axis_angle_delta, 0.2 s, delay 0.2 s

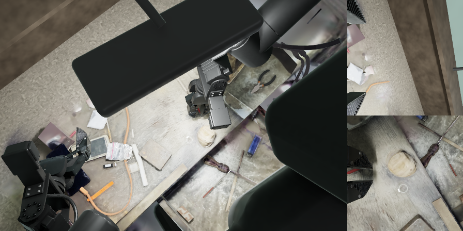R 283 -17 62, -10 13 -99, 37 92 9, 21. L 377 329 247, 79 -22 -57, -27 -96 -1, 108. Camera 114 169 906, 23 -14 -96, -53 -85 0

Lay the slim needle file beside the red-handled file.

right position: -4.4 1.5 0.8; rotation: 0.23 0.24 -0.94 11.2; gripper: 2.2
